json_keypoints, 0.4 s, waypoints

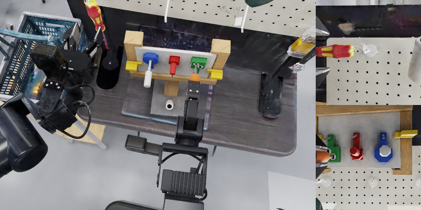R 476 14 303, 100 7 0, 0 0 100, 20. L 555 281 337, 100 0 -6, 1 -100 3, 51. Camera 231 46 857, 32 7 -94, 21 -98 0
{"right": {"points": [356.2, 5.9, 302.6, 475.9, 14.3, 282.9, 475.8, 14.2, 322.9]}, "left": {"points": [435.0, 280.1, 343.4, 555.0, 245.1, 337.6, 554.6, 316.0, 335.5]}}

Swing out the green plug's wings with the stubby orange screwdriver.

{"right": {"points": [362.5, 7.4, 302.6, 482.2, 15.8, 289.2, 482.2, 15.7, 316.2]}, "left": {"points": [435.0, 280.0, 343.3, 555.0, 245.1, 337.5, 554.5, 315.9, 335.4]}}
